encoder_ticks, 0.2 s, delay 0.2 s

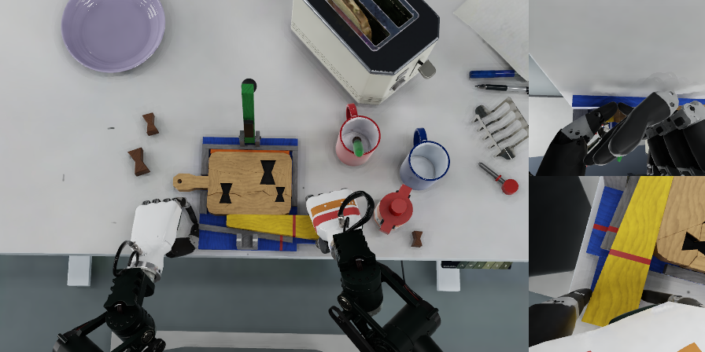R joints 14 -8 51 96 -132 40 -37, 356 -120 24, -8 34 -94, 96 27 1, 44, tips -51 101 197, -57 163 213, -54 106 159, -75 108 152, -95 111 146. L joints -4 6 -41 -83 130 12 35, 360 88 9, 26 -76 -60, 95 32 1, 0, tips 35 125 185, 39 159 193, 42 129 142, 58 138 132, 77 145 123. Camera 166 -37 1260, 22 1 -97, 3 -100 0
2205,1959,2634,3137,541,2498,1632,44,-51,101,197,-57,163,213,-54,106,159,-75,108,152,-95,111,146,1997,2121,1578,1102,3529,2187,2448,0,35,125,185,39,159,193,42,129,142,58,138,132,77,145,123

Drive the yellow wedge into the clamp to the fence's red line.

2215,1987,2624,3125,539,2501,1620,0,-51,101,197,-57,163,213,-54,106,159,-75,108,152,-95,111,146,1995,2120,1579,1103,3528,2186,2444,0,35,125,185,39,159,193,42,129,142,58,138,132,77,145,123
